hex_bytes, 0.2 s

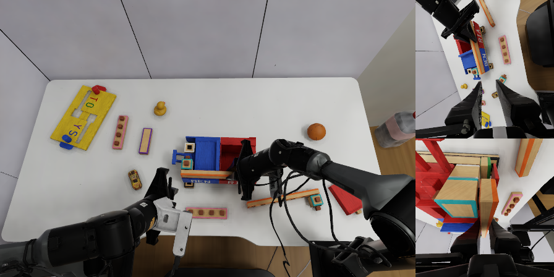R 41 752 212, -53 85 2, -5 0 -100, 15. L -109 634 124, 26 87 43, -18 48 -86, 30. Camera 854, -3 92 40, 100 4 0

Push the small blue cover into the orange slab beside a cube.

8028017FA803807800995800800800800800800B24
